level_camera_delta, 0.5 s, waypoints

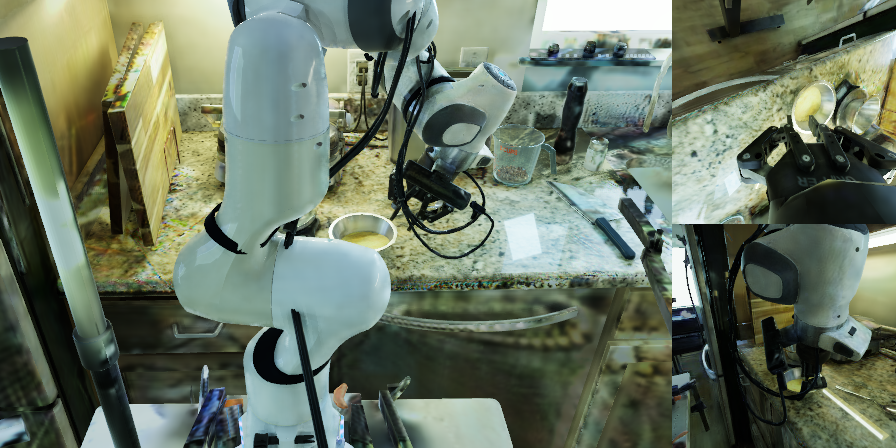R 130 703 1016, -38 91 14, -87 -41 28, 34. Camera 804, 0 57 82, 100 0 0

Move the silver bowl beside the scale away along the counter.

R507503504499501500500
